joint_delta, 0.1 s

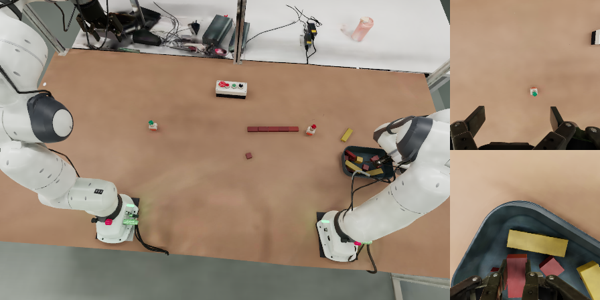R joints 24 13 -54 -154 29 159 94, 328 -766 39, -2 -1 -100, -50 87 0, 27. L joints -1 6 -1 -80 -3 86 1, 584 515 483, 0 -8 -100, -3 -100 8, 88. Camera -141 14 1178, 39 1 -92, 8 -100 2

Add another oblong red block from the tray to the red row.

R569444410481407493568473
